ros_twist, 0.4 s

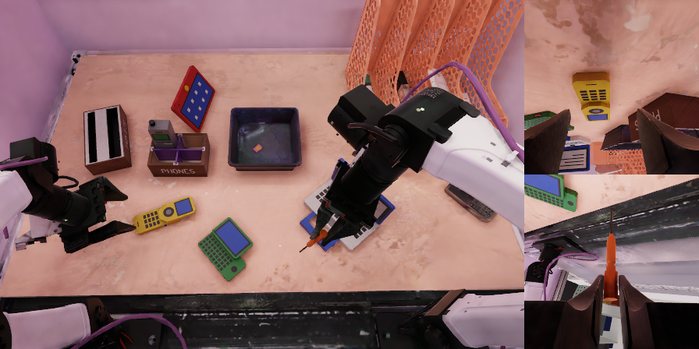R 147 -86 185, -16 32 -93, -53 -83 -19, 13. L 235 304 58, 13 -21 -97, 93 36 5, 69. Camera -24 18 701, 48 -1 -88, -1 -100 0

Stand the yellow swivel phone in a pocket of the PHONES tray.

right_twist: {linear: {x: 0.000, y: 0.000, z: 0.000}, angular: {x: 0.00, y: 0.00, z: 0.00}}
right_gripper: {position: 0.000}
left_twist: {linear: {x: 0.001, y: -0.001, z: 0.002}, angular: {x: 0.01, y: 0.01, z: 0.00}}
left_gripper: {position: 0.070}
